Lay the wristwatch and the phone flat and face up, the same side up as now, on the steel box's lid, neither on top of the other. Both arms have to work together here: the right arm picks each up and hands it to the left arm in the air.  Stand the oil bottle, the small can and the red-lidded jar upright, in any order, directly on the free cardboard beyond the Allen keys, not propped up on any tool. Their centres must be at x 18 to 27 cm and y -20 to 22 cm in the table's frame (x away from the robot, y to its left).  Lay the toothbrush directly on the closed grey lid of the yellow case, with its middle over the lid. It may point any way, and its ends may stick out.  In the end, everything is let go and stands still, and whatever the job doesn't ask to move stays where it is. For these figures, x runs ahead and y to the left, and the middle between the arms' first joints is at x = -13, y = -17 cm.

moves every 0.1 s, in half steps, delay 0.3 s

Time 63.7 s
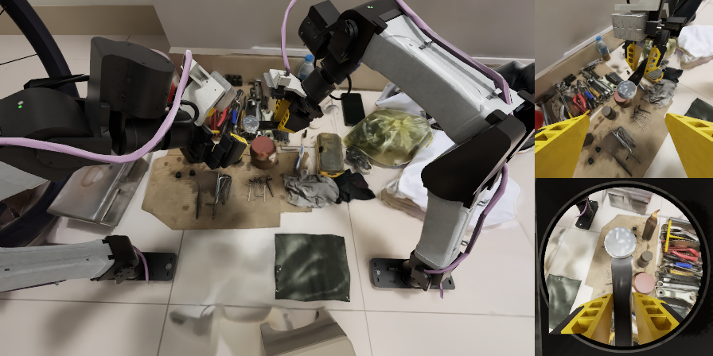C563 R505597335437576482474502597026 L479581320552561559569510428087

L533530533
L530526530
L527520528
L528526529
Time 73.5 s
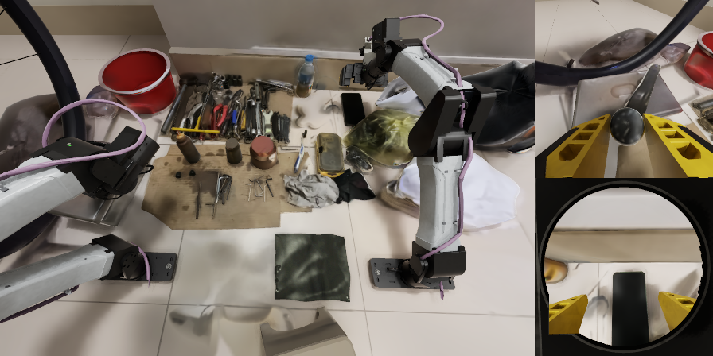C563 R580633415498581559600502500093 L391613308422553533537496593038

R518530522504506495500 L470482477496490519490
R518534519502506496500 L470482477494492519490
R517534517502506496500 L470484477494492519490
R517528517504506495500 L470484477494492519490
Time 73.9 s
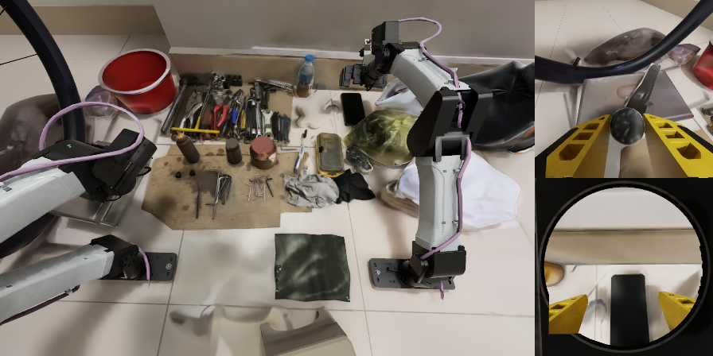C563 R581634417499580560600502499093 L389614306420553529531496595038

R515518519505506497500 L475482481494494519490
R516514516505506497500 L480480485495496518490
R515516514502506496500 L481480486495498518490
R515514514504506495500 L481480486495498518490
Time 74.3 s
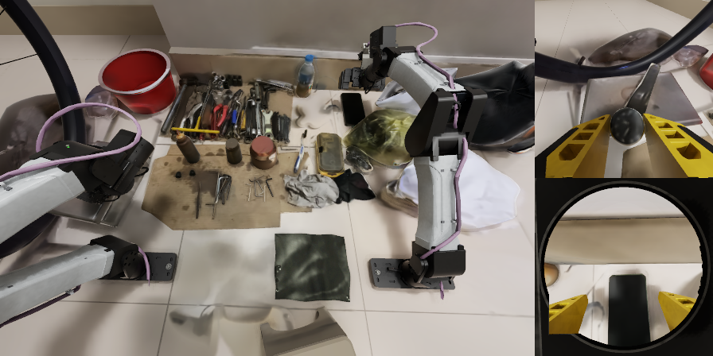C563 R581638417499580560600502499093 L387615305419553525528497596038

R515514511502506496500 L481480486494498519490
R514514510502506496500 L484480487495500518490
R514514510502506496500 L488484489495500513490
R512508506 L493490493497500509490
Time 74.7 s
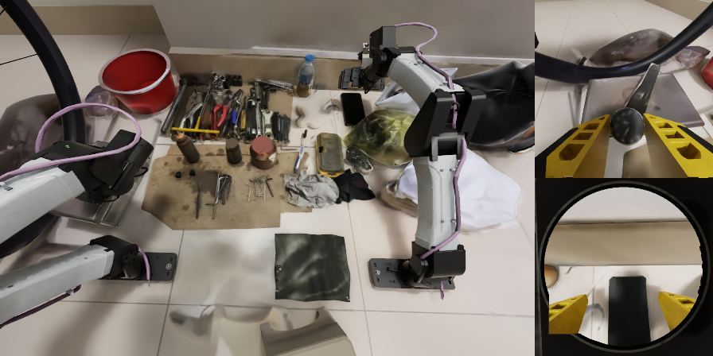C563 R581638418499580560600502499093 L386615304418552525527497596038

R509498506 L497494495
R503492505
R499494503
R498494501
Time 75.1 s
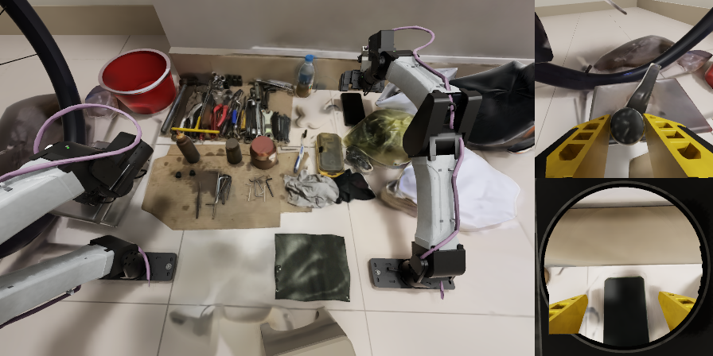C563 R583641419501580560600501497093 L384613303415547523527501596038

R497496499
R497496499
R497496499
R497498499
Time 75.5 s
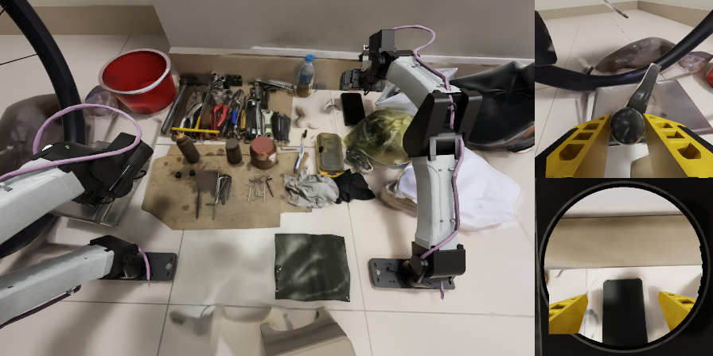C563 R583640419502579561600500496093 L384612302414546523527501596038

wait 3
R498508501 L498510497
R498516504502500499500 L493518490
R498532508 L487530485
R500548510503500501500 L482536481
R502566506 L483542485
R502578503 L487540492503504498490
R498568501 L494528502503506498490
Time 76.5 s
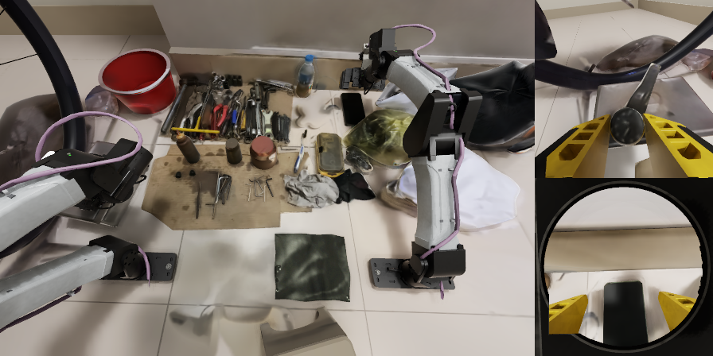C563 R583639421502577563600501496093 L383616300414546522526502597038

R498558501 L498522508503506498490
R500548500 L501520512503504498490
R500544500 L500522510
R499548498 L500520510
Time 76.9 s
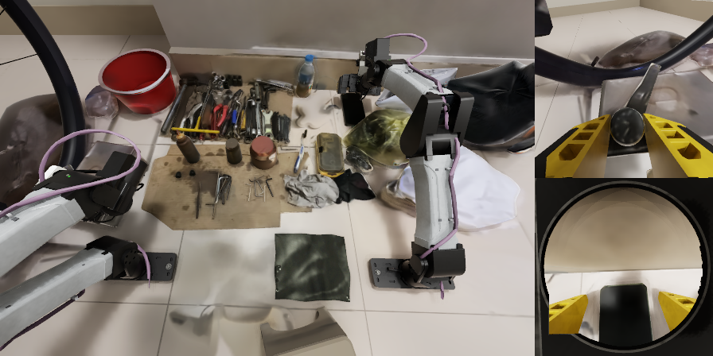C563 R583646422502577564600501496093 L380622296414546523526502596038

R501550497 L500518510
R499548496 L502516510
R501546497 L502514510
R501542497 L502514510
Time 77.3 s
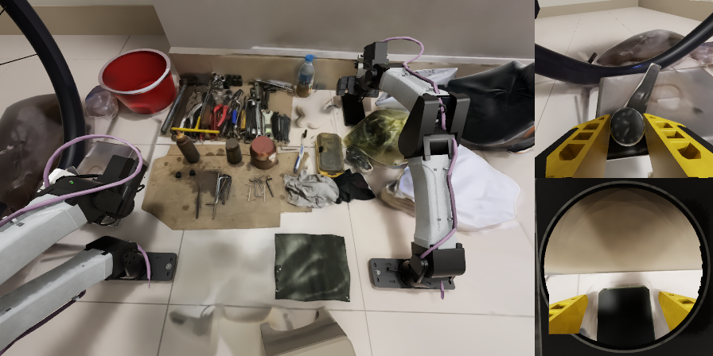C563 R583649423502577564600501496093 L380625296414546524527501596038

R501536497 L501510509
R499530496 L503506508
R501526494 L503504508
R501524494 L503502508
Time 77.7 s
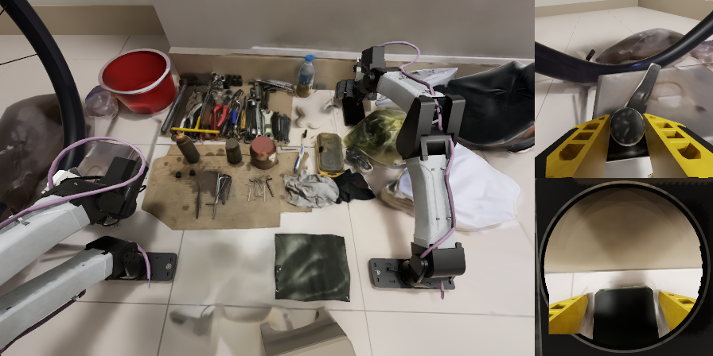C563 R583652423502577564600501496093 L380627296414546524527501596038

R501526494 L503502508
R500526493 L503502508
R500526493 L502502506
R502524492 L501502504
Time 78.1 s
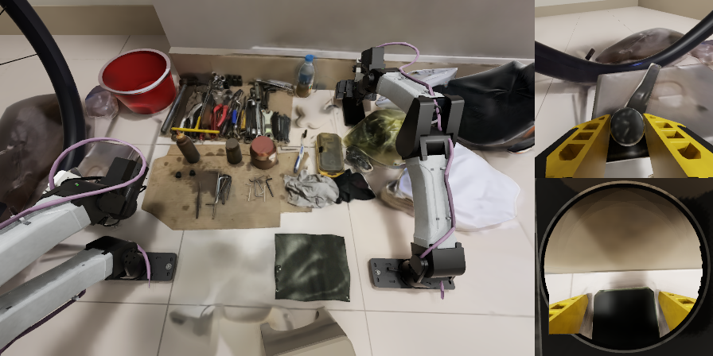C563 R583653424502577564600501496093 L380627296414546524527501596038

R501516494
R501506497
R499506496
R499506496
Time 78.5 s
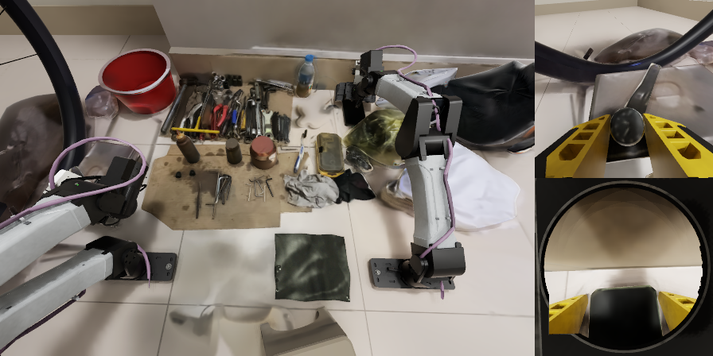C563 R583655423502577563600500496093 L380627297415546525528500596038

R499506496
R501506494
R501506494
R501506494
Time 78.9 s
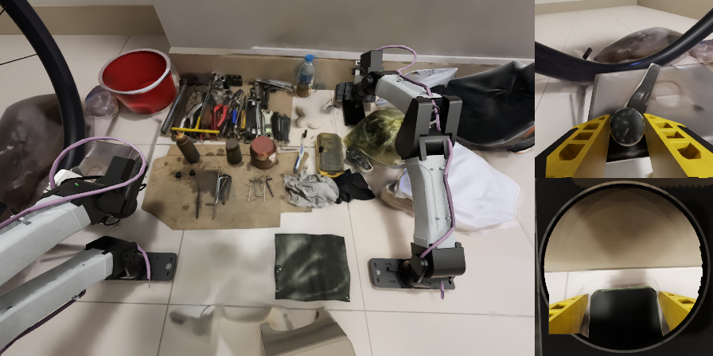C563 R583655423502577564600500496093 L380627297415546525528500596038

R502506496
R502506496
R502506496
R502506496
R502506496
R502506496
R502506496
R502506496
R502506496
R502506496
R502504496497500499460 L502500499500500500526
R502502496497500499460 L502500499500500500526
R501500497497500499460 L502500499500500500524
R501502497497500499460
R501502497497500499460
hold
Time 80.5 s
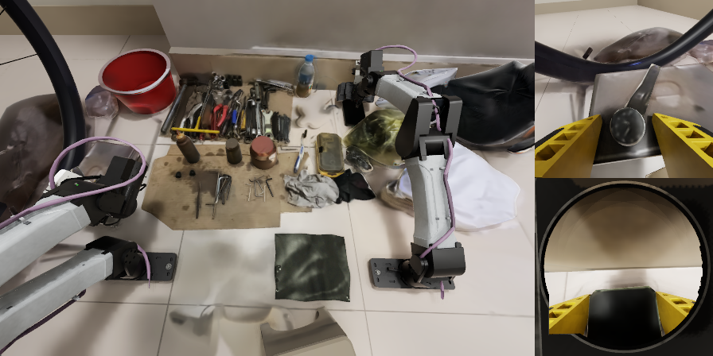C563 R583655423502577564600500496081 L380627297415546524528500596063

R497500499497508499490 L500488500
R495498503499514498490 L499478503
R492492503500518500490 L501458504
R493486505500520500490 L503440508
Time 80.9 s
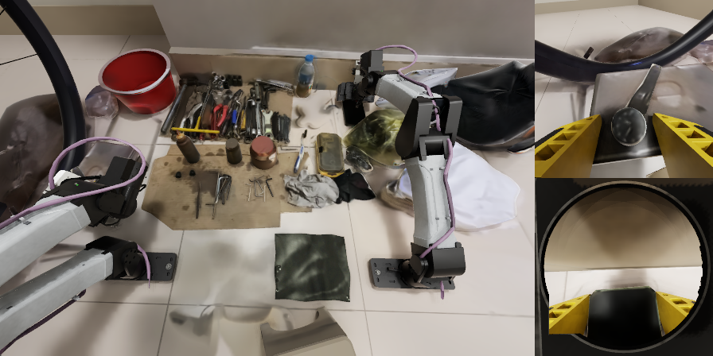C563 R583655423502578563600500496081 L380628297415547524527500596063

R491472504504516499490 L512438511
R490458502507510500490 L520448511
R488428504513506498490 L528458512
R488400504518504497490 L530462511
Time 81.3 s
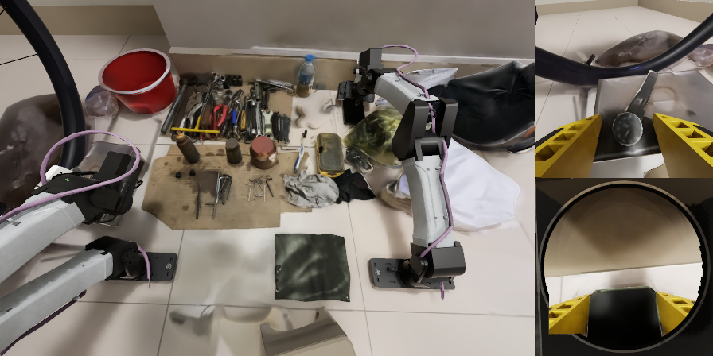C563 R584655424507579561599500489081 L380622298415547524527499596063

R488372504522502497490 L534460518499504503500
R487342509527502496490 L538456523502508503500
R485342517529500497490 L526468513502508503500
R487346524531500496490 L511478505
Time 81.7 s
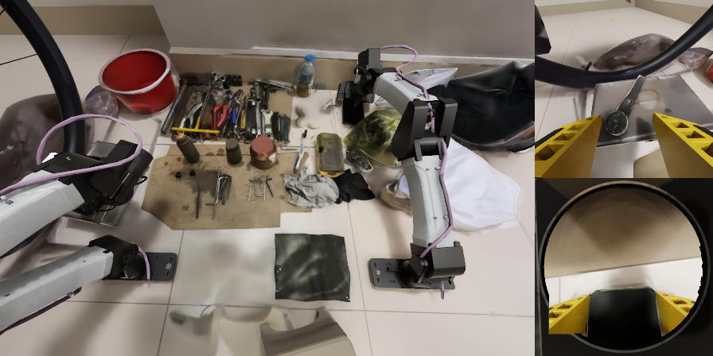C563 R584655422509579560599500485081 L385615301416547526529501596063

R489346527532502497490 L499488496
R491348528535502498490 L498490497
R489350530533500499490 L498490501
R489350530535500498490 L498490501
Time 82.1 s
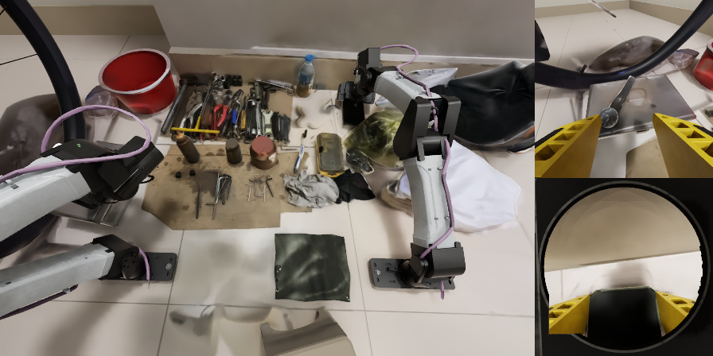C563 R584654420509581558599499485081 L389612304417547529533500594063

R490356531533500499490 L499492503
R493344529535500498490 L516480516502506503500
R484350511532500500490 L529474528503518505500
R473366497529500499490 L540472540506526508500
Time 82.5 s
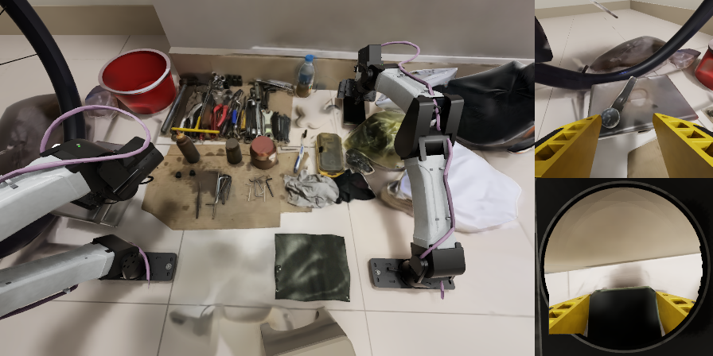C563 R583649421510579561599499485081 L389612303416547529532500595063

R461390486524498500490 L539476539506528508500
R444418475518498502490 L537478540506530508500
R435436470517500503490 L538478544507530507500
R437450466514502503490 L537478543509530506500
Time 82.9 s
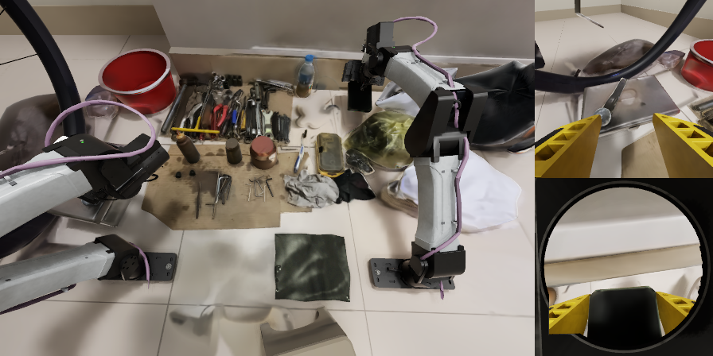C563 R582630420513571569599498484081 L394608307419545537541499591063

R436450464515502504490 L536480541509526506500
R436444464516504506490 L532482539506524505500
R437442461517504507490 L529484536506522505500
R456448479517504507490 L521488527505516504500
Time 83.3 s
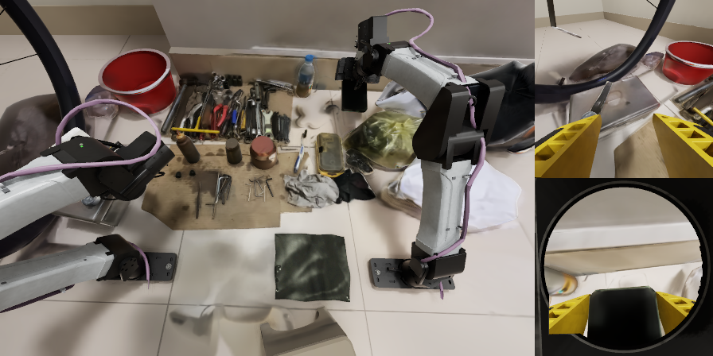C563 R574623414513570571599496486081 L398606312423542548553499585063

R455450477515504507490 L523488526505516504500
R455454473515506507490 L523492526505516504500
R444456458512506506490 L524490527505518504500
R453462467512504506490 L518494522505514504500
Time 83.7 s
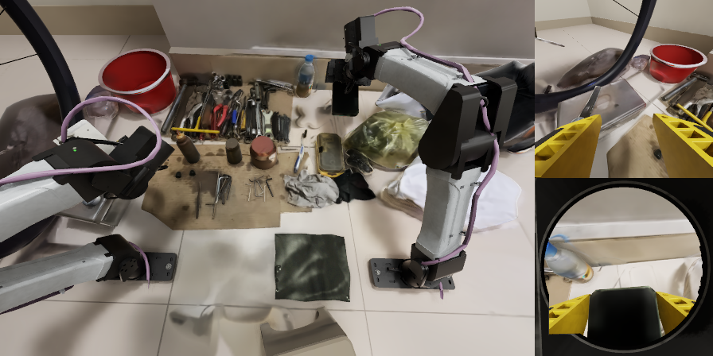C563 R563618405512568572599496487081 L403603316429540558563498578063

R448458468512504506490 L518496522505514504500
R453462464509506506490 L520496522505514504500
R451464454508508504490 L524494525505516504500
R459472462505506504490 L519494521506512501500
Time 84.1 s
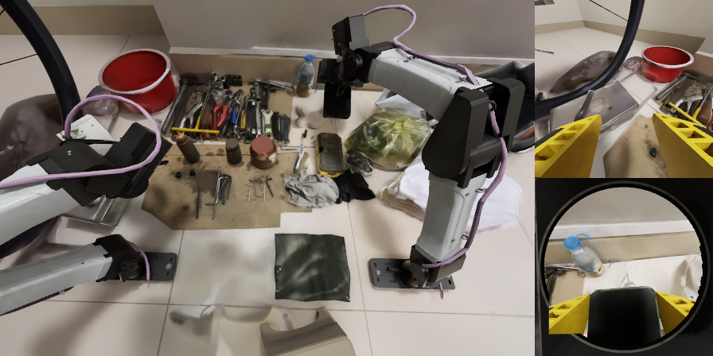C563 R554614399512566574599497487081 L405602319433538564568499573063

R457472459505504504490 L519496521506514501500
R458472456505506504490 L520496522506514501500
R452470448505508504490 L524496525506516501500
R462474459505506504490 L522496521504514499500
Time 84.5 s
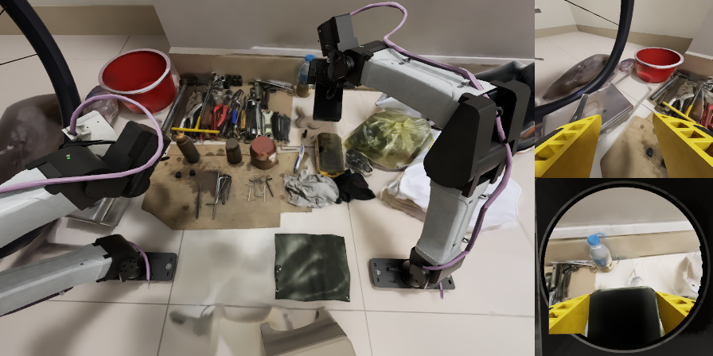C563 R547610393512564576599497486081 L407601321436536568573500569063

R459472458505506504490 L526498523506516498500
R460470457505508504490 L529496524506518498500
R459470455505508504490 L531496527505520497500
R447460452506506505490 L537492533505524497500
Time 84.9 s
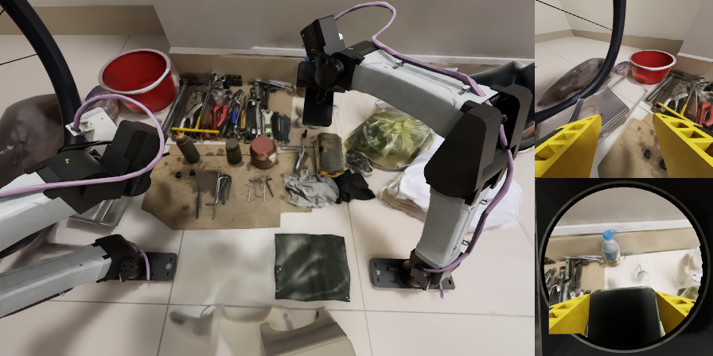C563 R537606385512563577599498487081 L409599324439534572576501564063

R440448449509506506490 L542490536506528498500
R463450467509508506490 L536494531505522497500
R476460475508508504490 L539490536508526497500
R485474479505508504490 L545486540508530497500
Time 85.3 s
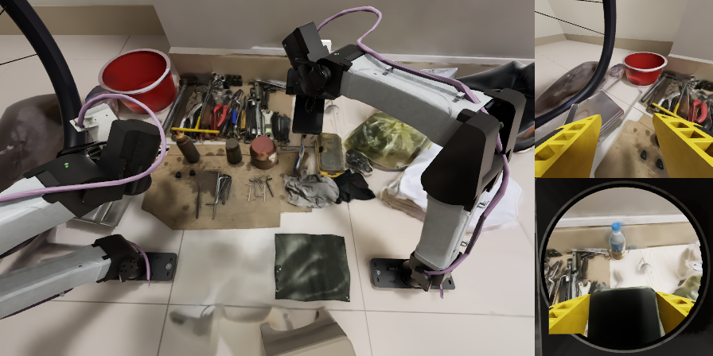C563 R529605377513564576599496486081 L412598326444532576581502559063

R487480482504508502490 L560484544510536498500
R483478483504506502490 L572478548512542496500
R483480490505506504490 L590478542515544497500
R492488498505506504490 L604482535515544497500
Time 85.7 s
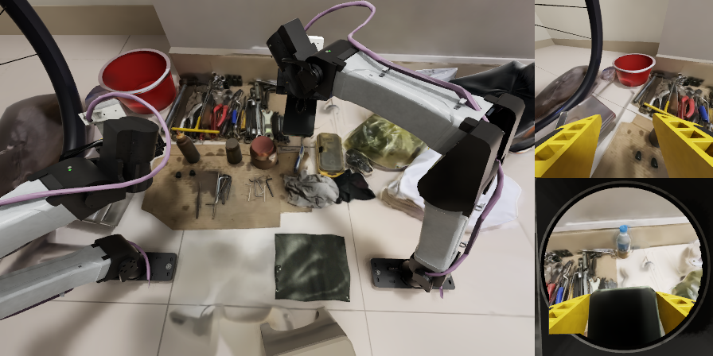C563 R524600372513562577599498485081 L417597330452531582587504549063

R499498506503506501490 L601488527513540498500
R502502506 L598490515515532497500
R500502507 L596492504515526494500
R498502508 L603494497517524493500
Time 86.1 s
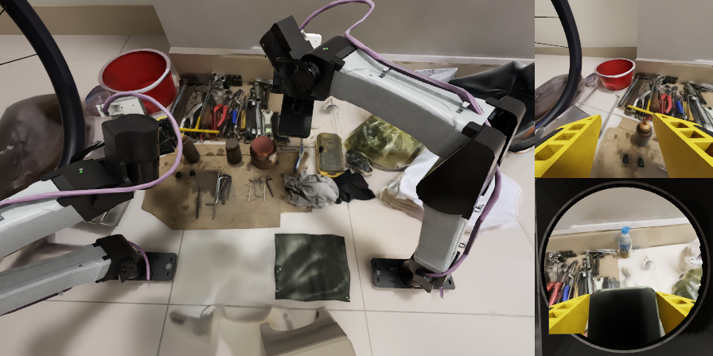C563 R521597369513561578599499485081 L428595335467528590594504533063

R497504507 L572494499516514491500
R497508507 L565492496516510491500
R496512505 L568492492515510490500
R496514505 L586496487516514491500
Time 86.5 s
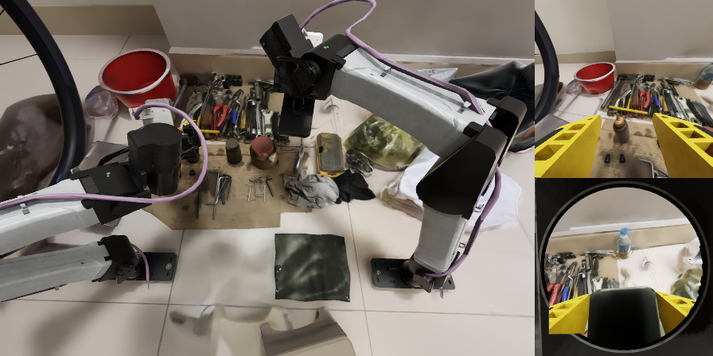C563 R522596369514561578599499483081 L443596334481525595598506518063

R497512502 L568492492515510490500
R498508501 L566488493515508487500
L572482492516508484500
L587484488517512486500
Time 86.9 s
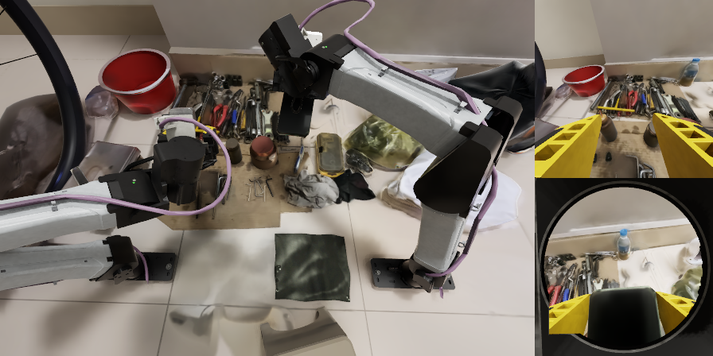C563 R521597370514560578598499482081 L454598332488522597599507511063

L594482488516514484500
L592480489516514484500
L581476490515512483500
L582478489515512483500
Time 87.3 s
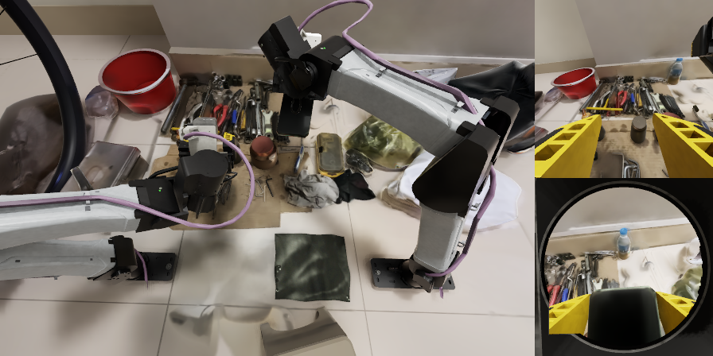C563 R521597370515561578598499482081 L466601329493518598600508505063

L587480488513512484500
L580482489514512485500
L584484488513514486500
L583484486513514486500
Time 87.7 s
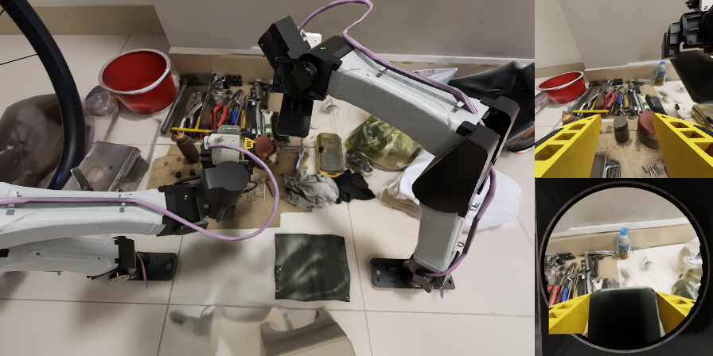C563 R521597370515561578598499482081 L478601327500514599600507499063

L575482489511512485500
L572482489511512485500
L566484491510512486500
L564484490510512486500
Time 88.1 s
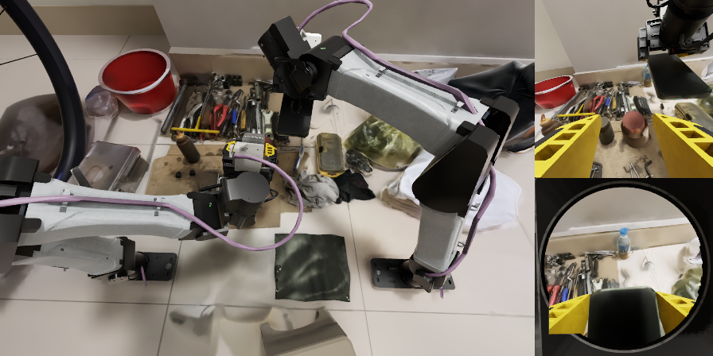C563 R521597370515561578598499482081 L491603325506510599599507493063

L546484493508510487500
L538484495506508488500
L537486497506508488500
L538488495506508488500
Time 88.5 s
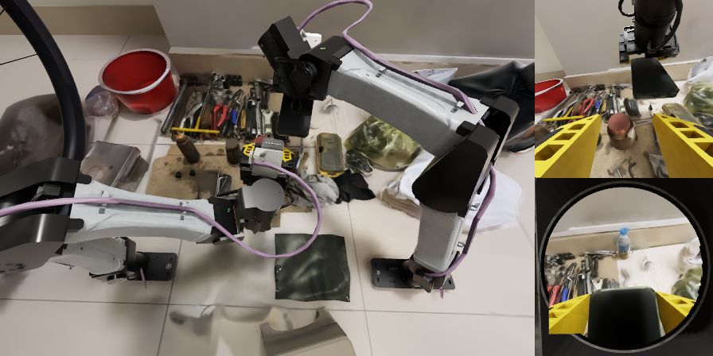C563 R521597370515561578598499482081 L500603323511507599599506489063

L535492495505510489500
L530490494505508489500
L531488496505508489500
L533488494505510489500
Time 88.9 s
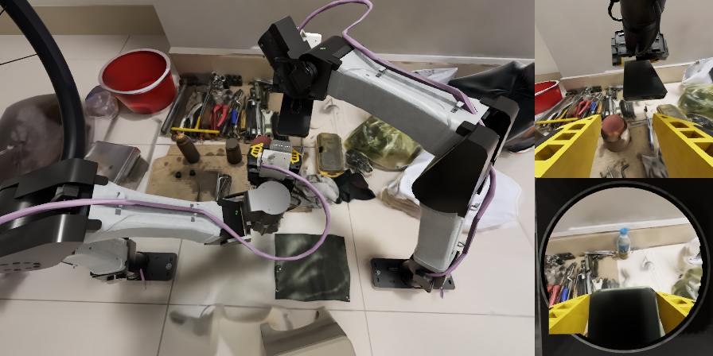C563 R521597370515561578598499482081 L504603322513505599599506487063

L531492496505510489500
L527492496505508489500
L523492498503508491500
L520490498503508491500
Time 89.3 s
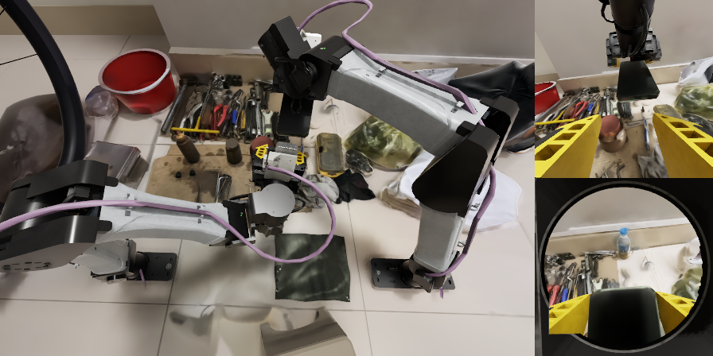C563 R521597370515561578598499482081 L506603321514505599599506486063

L516490499503508491500
L516490499503508491500
L516490499503508491500
L513492498503506491500
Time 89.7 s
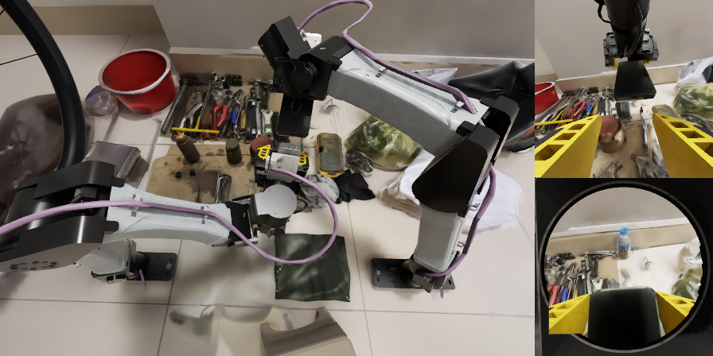C563 R521597370515561578598499482081 L508603321514504599599506485063

L510492498502506492500
L509494499501504494500
L504496499
hold
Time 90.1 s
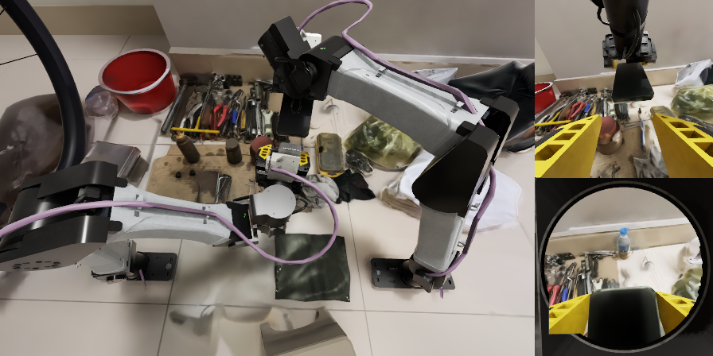C563 R521597370515561578598499482081 L509602321516503599599504484063

hold
hold
hold
L500502500498500501531
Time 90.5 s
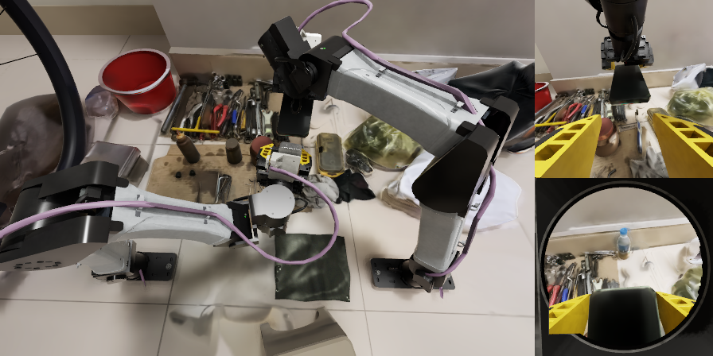C563 R521597370515561578598499482081 L510601321517502598598501483063

L500502500498500501531
L507502517500498500516
L516500533
L520502550
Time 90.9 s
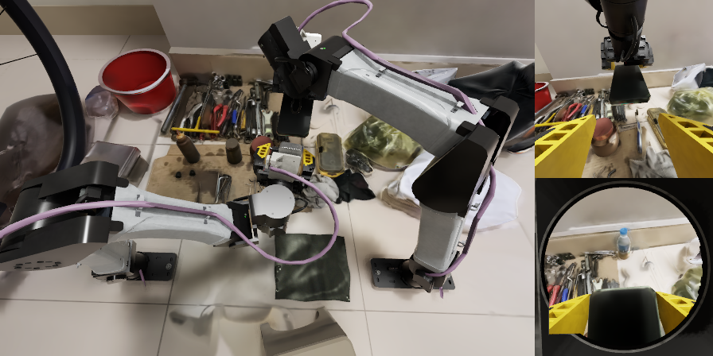C563 R521597370515561578598499482081 L510601321517502598598501483078

L517504559
L509504548
L508504540
L508506536
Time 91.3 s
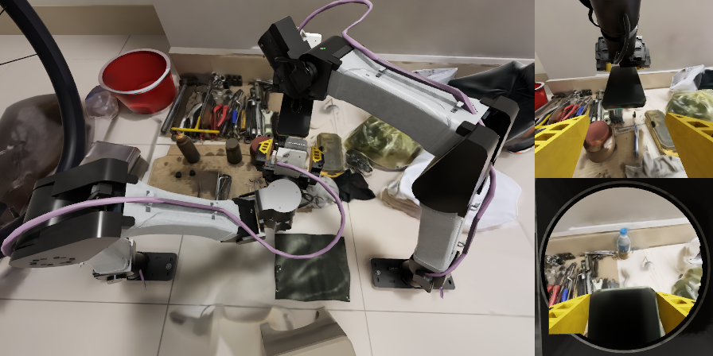C563 R521597370515561578598499482081 L513601325518502598598500482094

L504506531
L501508533
L501506529
L502506528
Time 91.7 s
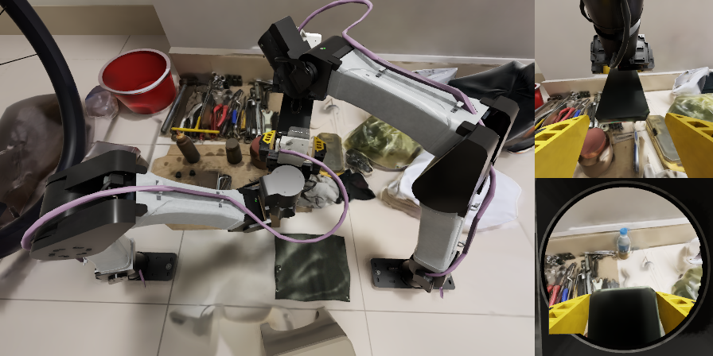C563 R521597370515561578598499482081 L514601331517501598598499483094

L501506526
L500506524
L500506524
L500506524
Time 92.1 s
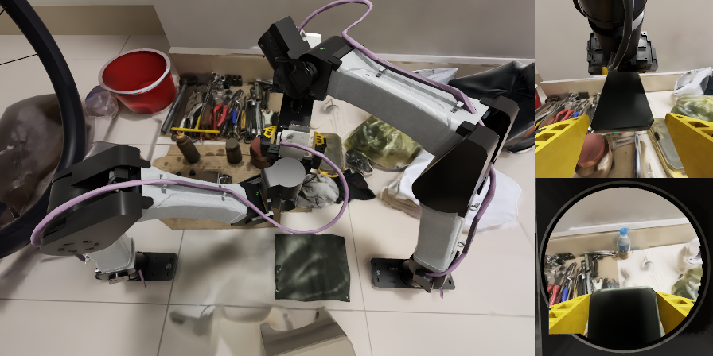C563 R521597370515561578598499482081 L515601334518502598598499482094

L499506520
L499508516
L497508509
L497508509
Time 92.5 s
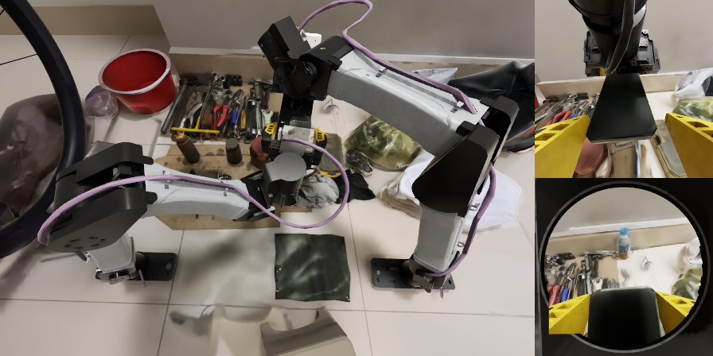C563 R521597370515561578598499482081 L516601337518502598598499482094

L497506509
L497506509
L496506508
L496502505
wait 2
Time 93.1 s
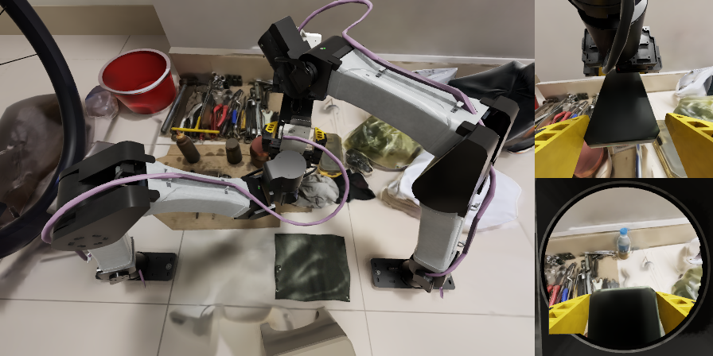C563 R521597370515561578598499482081 L516602338518502598598500482094

hold
hold
L500498500500498500460
L500498500500498500460
L503498498500500500460
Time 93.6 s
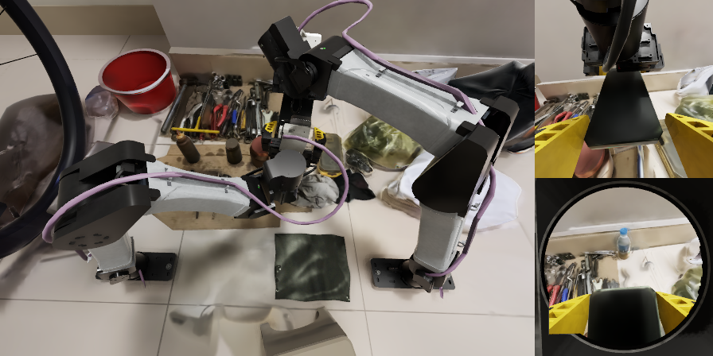C563 R521597370515561578598499482081 L515602338517502598598501483094

L503498498500500500460
L503498498500500500460
hold
hold
